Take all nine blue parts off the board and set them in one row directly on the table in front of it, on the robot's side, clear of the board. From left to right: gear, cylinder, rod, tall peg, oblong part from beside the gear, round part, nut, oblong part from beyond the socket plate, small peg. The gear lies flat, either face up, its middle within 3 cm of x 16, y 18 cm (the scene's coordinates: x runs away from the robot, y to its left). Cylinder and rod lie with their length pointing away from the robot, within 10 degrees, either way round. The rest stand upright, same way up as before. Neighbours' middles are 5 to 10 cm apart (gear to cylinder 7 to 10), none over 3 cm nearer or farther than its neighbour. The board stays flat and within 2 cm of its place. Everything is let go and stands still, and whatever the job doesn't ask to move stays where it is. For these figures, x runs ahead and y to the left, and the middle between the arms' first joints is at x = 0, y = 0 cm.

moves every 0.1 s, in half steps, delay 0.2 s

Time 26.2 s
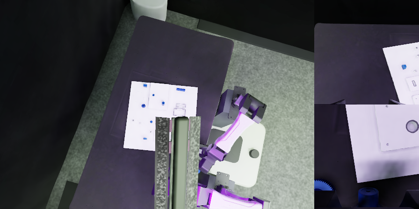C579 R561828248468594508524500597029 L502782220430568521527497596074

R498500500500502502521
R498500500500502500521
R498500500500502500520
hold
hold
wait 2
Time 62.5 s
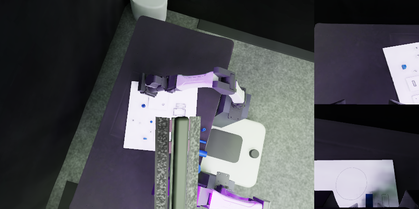C579 R486825334432573508511498599033 L502782220430568521527497596074

R480492504501502506500
R480492502501502506500
R482492504499502506500
R482494504
R482494504
R484494502
R484496502
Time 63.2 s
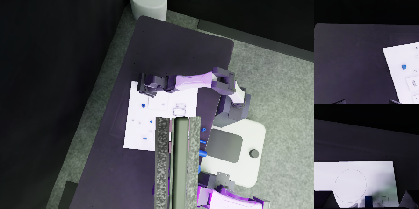C579 R485825334431572509511498599033 L502782220430568521527497596074

R484496502
R484496502
R484496502
R484496502
R488496501
R490494502
R494496501
R496496501
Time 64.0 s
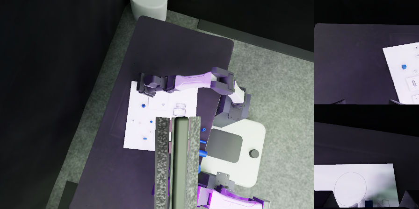C579 R484825334430571509512499599033 L502782220430568521527497596074

hold
hold
hold
R498498500500500500468
R498498500500500500468
R500500500500500500481
